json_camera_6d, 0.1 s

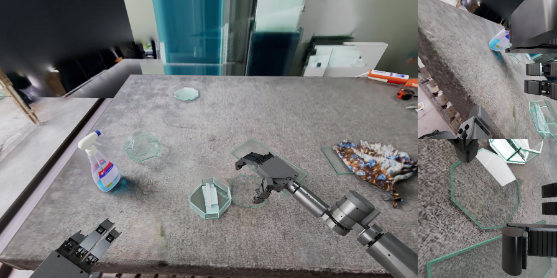R 169 170 757, -37 67 64, 8 71 -70, 122, tips -60 -29 152, -101 -167 146, -77 -188 143, -6 -90 65. L -295 314 535, 2 34 94, 14 -93 33, 78, tips -60 69 138, -74 155 130, -52 182 130, -11 105 32. Base. Camera 696, -1 -72 -69
{"right": {"position": [0.169, 0.170, 0.757], "rotation": [0.924, 0.208, 0.320, 0.082, 0.712, -0.697], "gripper": 0.122, "thumb": [-0.060, -0.029, 0.152], "index": [-0.101, -0.167, 0.146], "middle": [-0.077, -0.188, 0.143], "ring": [-0.006, -0.090, 0.065]}, "left": {"position": [-0.295, 0.314, 0.535], "rotation": [-0.989, -0.127, 0.072, 0.144, -0.931, 0.335], "gripper": 0.078, "thumb": [-0.060, 0.069, 0.138], "index": [-0.074, 0.155, 0.130], "middle": [-0.052, 0.182, 0.130], "ring": [-0.011, 0.105, 0.032]}, "base": [0.000, 0.000, 0.000]}

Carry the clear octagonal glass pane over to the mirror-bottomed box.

{"right": {"position": [0.167, 0.164, 0.765], "rotation": [0.927, 0.210, 0.310, 0.069, 0.718, -0.692], "gripper": 0.124, "thumb": [-0.059, -0.029, 0.151], "index": [-0.101, -0.167, 0.146], "middle": [-0.077, -0.188, 0.143], "ring": [-0.006, -0.090, 0.065]}, "left": {"position": [-0.295, 0.314, 0.535], "rotation": [-0.989, -0.127, 0.073, 0.144, -0.932, 0.334], "gripper": 0.081, "thumb": [-0.060, 0.070, 0.138], "index": [-0.073, 0.155, 0.130], "middle": [-0.052, 0.181, 0.130], "ring": [-0.011, 0.105, 0.032]}, "base": [0.000, 0.000, 0.000]}
